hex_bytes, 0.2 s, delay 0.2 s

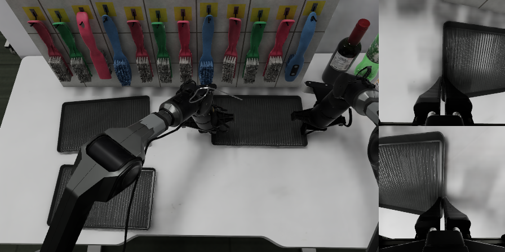R 301 838 416, -21 98 2, 98 21 -3, 5. L 37 838 423, 21 97 12, 98 -21 -2, 4. Camera 853, -3 89 46, 100 3 0

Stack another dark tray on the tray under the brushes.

8008008007FF7FD7F9CD78018087FC7F78087E6CE1
